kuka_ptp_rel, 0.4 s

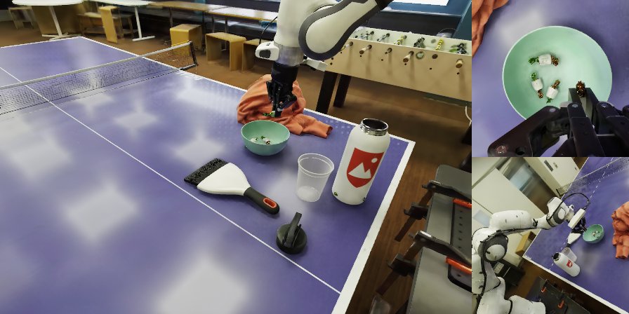R joints -32 38 28 -103 -31 139 -54, 671 -92 154, 10 -6 -99, -90 43 -11, 11. Camera 328 588 506, 48 -65 -58, -79 -61 2

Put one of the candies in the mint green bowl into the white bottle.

PTP_REL {A1 -9.80, A2 -22.52, A3 8.49, A4 -19.37, A5 17.41, A6 -0.46, A7 -10.82}
GRIP(0.0)
